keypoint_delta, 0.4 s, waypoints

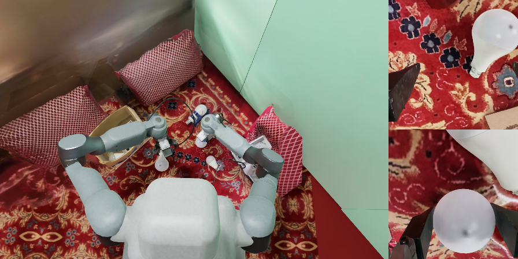R 143 1478 426, 16 98 12, -66 2 75, 59. L -131 1377 292, 8 98 -19, -91 0 -42, 92. Camera 1524, 1 96 29, 100 -1 0

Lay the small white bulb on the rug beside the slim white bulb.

R497457505491501512508499495 L500500500496500498504499502
